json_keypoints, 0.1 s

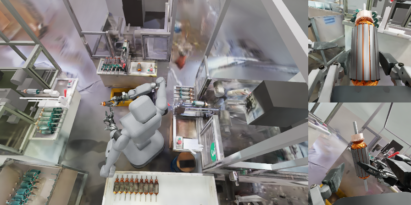R -467 -148 408, -94 31 12, 29 62 73, 88. L -532 -114 391, -34 -92 -21, -94 32 10, 53. Camera 440 -235 1852, -39 32 -86, 63 78 0
{"right": {"points": [-353.4, -184.5, 394.0, -482.6, -181.2, 368.9, -450.9, -114.4, 448.0]}, "left": {"points": [-491.7, -4.1, 416.3, -566.5, -102.5, 395.1, -498.0, -126.0, 387.7]}}

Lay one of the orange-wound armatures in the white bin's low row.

{"right": {"points": [-353.4, -184.4, 394.3, -482.5, -181.0, 369.1, -450.9, -114.2, 448.1]}, "left": {"points": [-493.6, -12.2, 426.9, -548.0, -118.9, 408.6, -517.7, -128.8, 404.9]}}
